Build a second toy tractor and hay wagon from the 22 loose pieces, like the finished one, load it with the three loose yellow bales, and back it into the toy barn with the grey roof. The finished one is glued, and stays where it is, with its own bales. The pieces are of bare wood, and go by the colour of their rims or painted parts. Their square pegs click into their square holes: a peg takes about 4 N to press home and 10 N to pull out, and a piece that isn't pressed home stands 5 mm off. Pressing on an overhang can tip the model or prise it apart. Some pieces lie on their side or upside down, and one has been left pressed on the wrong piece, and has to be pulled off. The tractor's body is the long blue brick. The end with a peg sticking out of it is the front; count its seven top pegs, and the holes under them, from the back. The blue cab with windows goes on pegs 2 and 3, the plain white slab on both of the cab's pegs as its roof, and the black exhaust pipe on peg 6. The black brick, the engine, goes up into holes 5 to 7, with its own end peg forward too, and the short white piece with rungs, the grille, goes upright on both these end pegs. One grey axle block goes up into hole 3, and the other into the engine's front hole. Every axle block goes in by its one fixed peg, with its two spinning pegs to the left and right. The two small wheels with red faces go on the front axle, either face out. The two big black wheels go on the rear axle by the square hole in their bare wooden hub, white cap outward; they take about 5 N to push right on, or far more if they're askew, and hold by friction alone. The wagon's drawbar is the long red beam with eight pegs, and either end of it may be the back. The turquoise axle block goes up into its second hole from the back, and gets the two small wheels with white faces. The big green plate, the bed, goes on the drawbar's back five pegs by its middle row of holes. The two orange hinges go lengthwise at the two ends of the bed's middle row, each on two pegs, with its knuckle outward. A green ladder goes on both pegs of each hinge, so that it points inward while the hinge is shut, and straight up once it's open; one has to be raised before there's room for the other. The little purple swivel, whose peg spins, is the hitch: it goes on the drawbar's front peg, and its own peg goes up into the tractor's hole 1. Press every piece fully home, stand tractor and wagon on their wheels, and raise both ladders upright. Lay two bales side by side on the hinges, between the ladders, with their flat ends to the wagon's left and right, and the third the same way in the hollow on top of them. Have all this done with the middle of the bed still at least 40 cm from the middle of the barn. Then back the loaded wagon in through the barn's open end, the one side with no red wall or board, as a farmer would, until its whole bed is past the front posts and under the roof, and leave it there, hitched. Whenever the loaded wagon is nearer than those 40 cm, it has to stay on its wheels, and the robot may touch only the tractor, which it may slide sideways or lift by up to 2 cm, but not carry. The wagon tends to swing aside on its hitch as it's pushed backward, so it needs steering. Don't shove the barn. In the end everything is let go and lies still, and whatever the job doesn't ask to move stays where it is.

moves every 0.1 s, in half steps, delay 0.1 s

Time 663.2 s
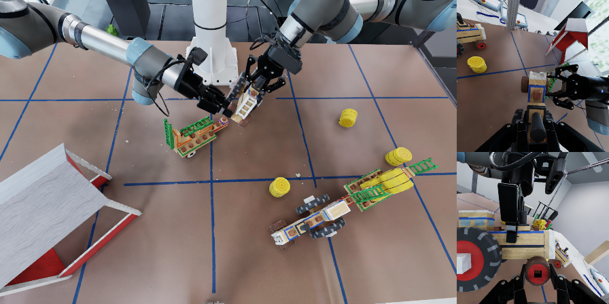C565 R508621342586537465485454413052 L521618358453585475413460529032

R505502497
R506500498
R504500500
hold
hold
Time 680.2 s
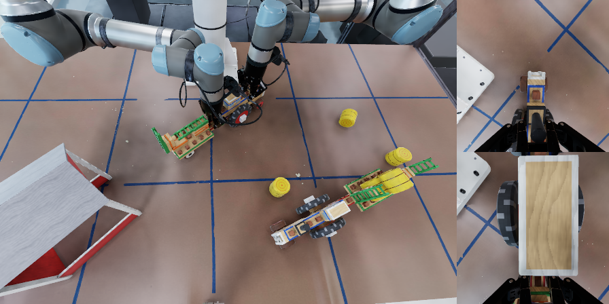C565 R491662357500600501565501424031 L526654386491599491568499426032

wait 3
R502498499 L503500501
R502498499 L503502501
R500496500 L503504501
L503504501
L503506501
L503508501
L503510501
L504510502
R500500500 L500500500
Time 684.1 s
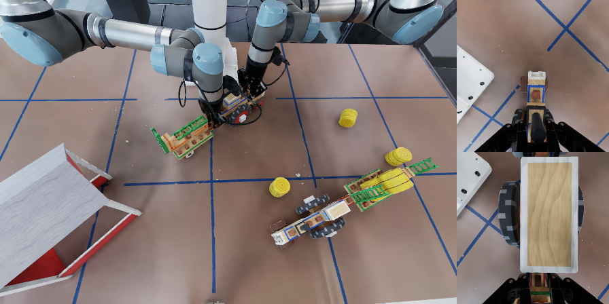C565 R491662357500600501565501424031 L526654386491599491567499426032

L507516503
L500500500500500500490
R500500500
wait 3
R500500500500500500524 L500502500500500500518
R500500500500500500524 L500502500500500500518
R500500500500500500524 L500502500500500500518
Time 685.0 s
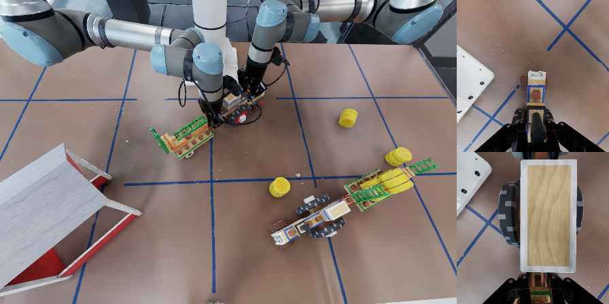C565 R491662357500600501565501424031 L526654386491599490567499426032

R500500500500500500524 L500502500500500500518
R500500500500500500514 L500502500500500500509
hold
hold
hold
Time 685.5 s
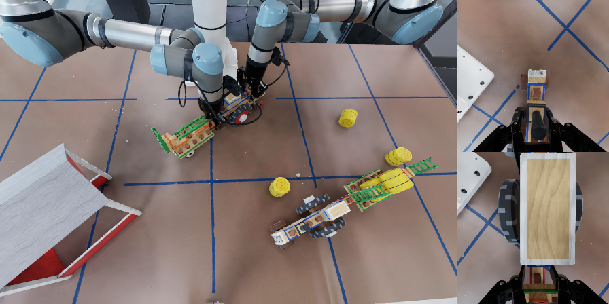C565 R491661357500600501565500424055 L526654386490599491567499426050

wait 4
R498468501 L505464504
R498434501 L507428507
R486386504 L501378502498530497500
R475346506500502500500 L493342493496562491500
R435340518500504500500 L468342473494600487500
R399344527500506500500 L448354455492630484500
R354376539500508500500 L431386440493650481500
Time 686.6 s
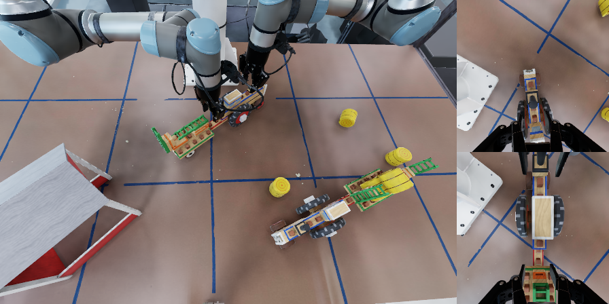C565 R488645357500600501565500424055 L524638385492599491550496413050

R321406546500510500500 L419414429493662481500
R300436552500512500500 L413440423494668483500
R291456556498512501500 L409460421495672482500
R285472557499512503500 L407472417496676483500
R283482558499512503500 L404480417496680483500
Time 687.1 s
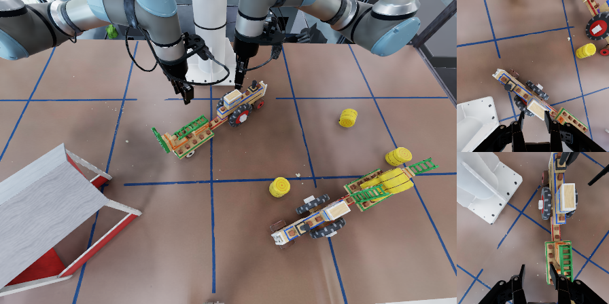C565 R462631364501600500561500421055 L513626376495600493473492404050

R283492558499512503500 L403484415497684485500
R285500557500512500500 L400488414499688484500
R298510556500512500500 L397492409500692486500
R312516552500510500500 L393496407501694487500
R340524543500508500500 L387500401502698489500
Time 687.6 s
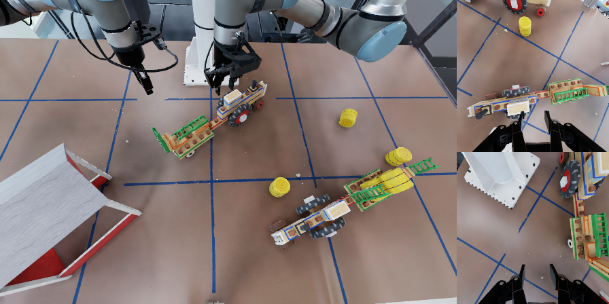C565 R430631373500600500556500417055 L500624365497600495411496455050

R365528537 L381504396503702491500
R406524527 L372518390505698492500
R441518519 L366534384506696494500
R467510512 L384556401504664495500
R484506505 L407578417503632498500
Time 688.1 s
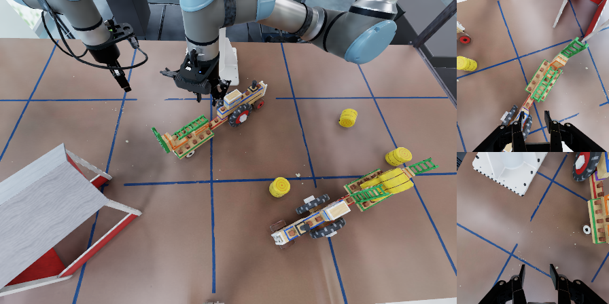C565 R412634377500600500554500416055 L486626353499600498407500536050

R492502503 L433568441503592498500
R497502502 L460550464502556499500
L480528480500528500500
L491512489500514500500
L494504494500506500500
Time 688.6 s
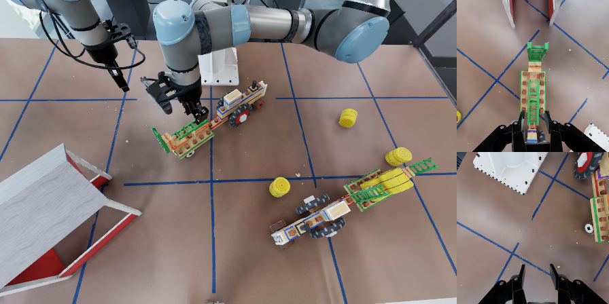C565 R410634378500600500554500416055 L477635345500600500433500575050

L498500497
hold
hold
hold
hold
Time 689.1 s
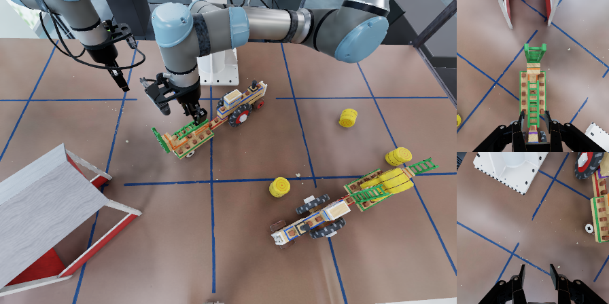C565 R411634378500600500554500416055 L476635344500600500435500576050

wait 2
L502526503500500500493
L503554505500500500493
L503570505500500500493
L505582508
L504568507502500499493
L503554505502500499494
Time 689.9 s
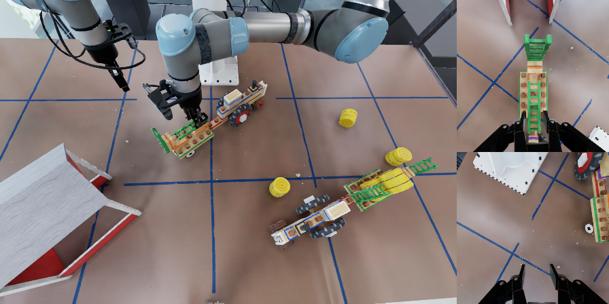C565 R411634378500600500554500416055 L476641344500600500435500576043

L503538505500500500494
L502524503500500500494
L500516504500500500486
L500512504499500498487
L500510504501502497487
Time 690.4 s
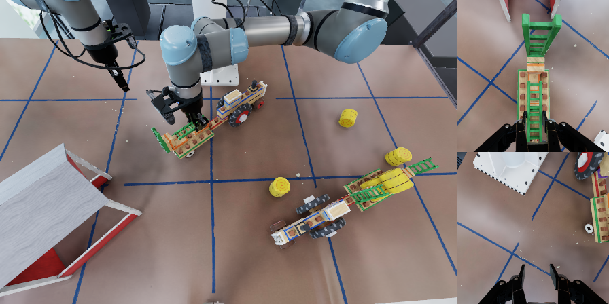C565 R411634378500600500554500416055 L476646344500600500435500576037

L502508503501502497487
L502508503502502499492
L502506503502500499492
L503506505502500499492
L502506503
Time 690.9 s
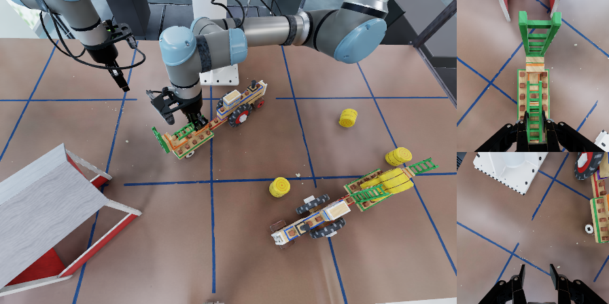C565 R411634378500600500554500416055 L476646344500600500435500576032

L502504503
L502504503
L502504503
L502504503
L502504503
L502504503
L502504503
L502504503
L502504503
L502504503
L502504503
L505496504490500511490
L506488506479500523490
L508484509471500536490
L508478509463500543490
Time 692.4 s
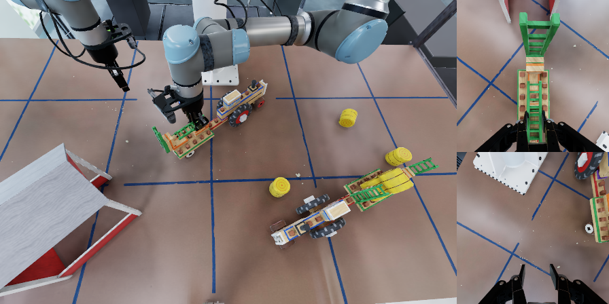C565 R411634378500600500554500416055 L477646345497600497435500576032

L511478510461500546490
L512478511459500548490
L512478511459500548490
L513478513460500549490
L514480515460500549490
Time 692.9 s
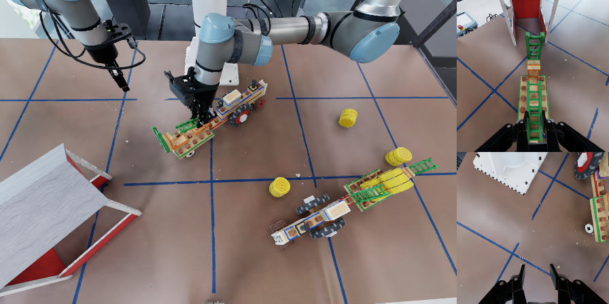C565 R411634378500600500554500416055 L478643346474594477435501576032

L514480515459500550490
L517484515459500550490
L517488515459500550490
L514492515469500537490
L512496511478500526490
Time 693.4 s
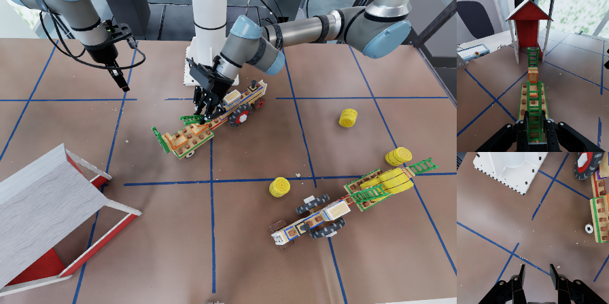C565 R411634378500600500554500416055 L479641347451577458435500576032

L508500509490500514514
L506500506494500506509
L502502503498500504509
L501502502500500500509
hold
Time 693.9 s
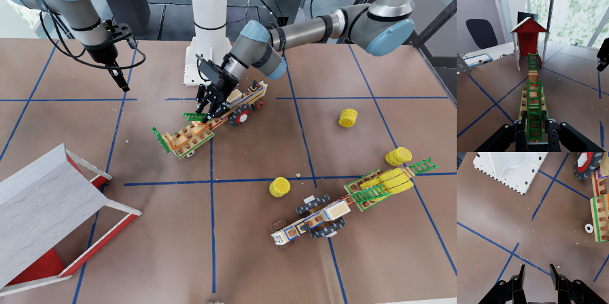C565 R411634378500600500554500416055 L481640348445569453435500576040

hold
hold
hold
hold
hold
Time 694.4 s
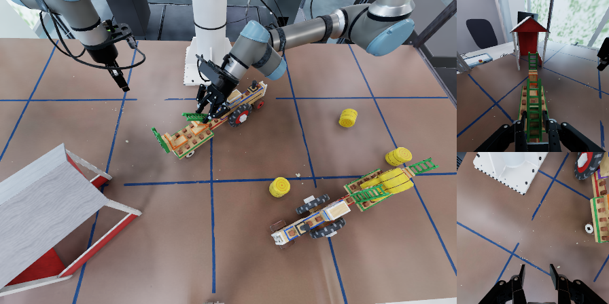C565 R411634378500600500554500416055 L481641348446569453435500576040

hold
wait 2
L502500499514500484500
L503502501529500464500
L505504504543500449500
L506504506553500438500
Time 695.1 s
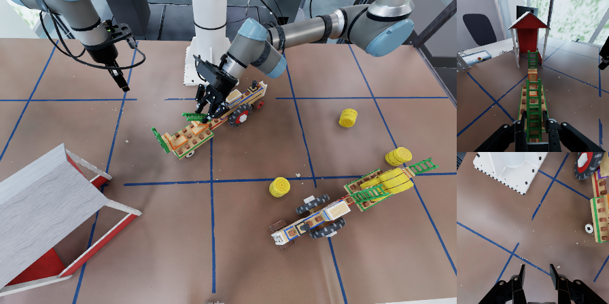C565 R411634378500600500554500416055 L480641348450575457435500576040

L509502506558500432500
L510500508562500430500
L512500507563498428500
L512500507565498427500
L509498506548498445500
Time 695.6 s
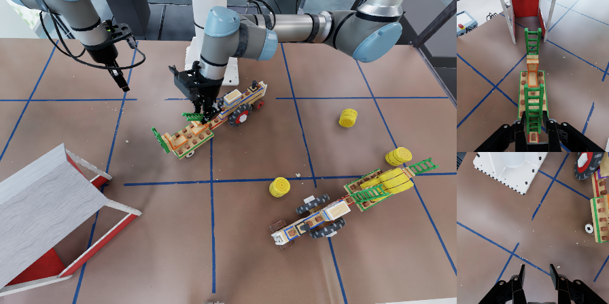C565 R411634378500600500554500416055 L481642349480596483435501576040

L506496506533498462500
L505496504519498478500
L504498502510500489500
L503500501504500495500
hold
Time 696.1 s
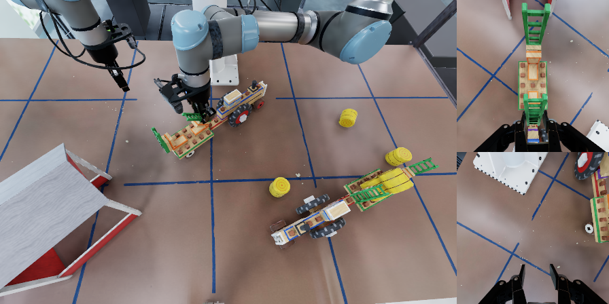C565 R411634378500600500554500416055 L482641350499600499435500576040

hold
hold
hold
L500502500500500500484
L500502500500500500484
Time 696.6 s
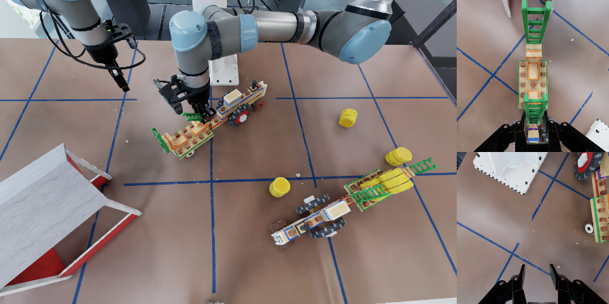C565 R411634378500600500554500416055 L482641350501600500435500576040

L500502500500500500484
hold
L500500500500500500492
L500500500500500500493
L500500500500500500493
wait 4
L505496504490500511490
L509492506479500523490
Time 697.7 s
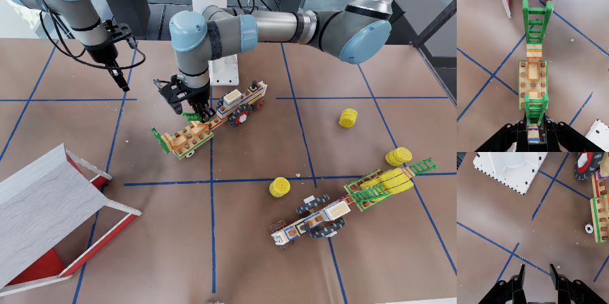C565 R411634378500600500554500416055 L482641350500600500435500576032

L511492510471500536490
L511492514463500543490
L512494516461500546490
L515494516459500548490
L515496516460500549490
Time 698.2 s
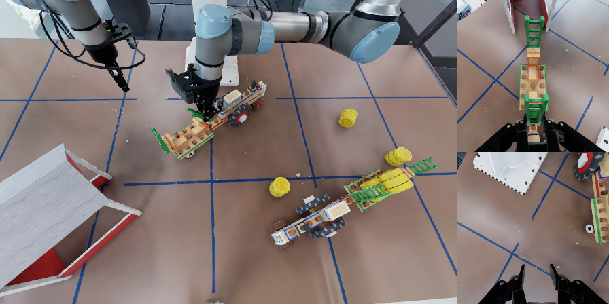C565 R411634378500600500554500416055 L483641350486598487435501576032

L516496518459500550490
L515498516459500550490
L515498516459500550490
L515502516459500550490
L515506516459500550490
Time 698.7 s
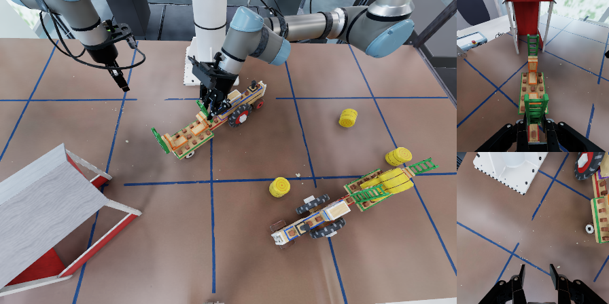C565 R411634378500600500554500416055 L486641352460585465435501576032

L511504514470500538490
L509502511478500526490
L505500508488500515490
L502500506494500509490
hold
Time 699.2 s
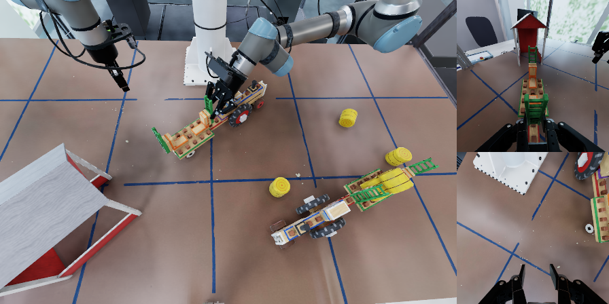C565 R411634378500600500554500416055 L488642354446570454435500576032

hold
hold
hold
hold
hold
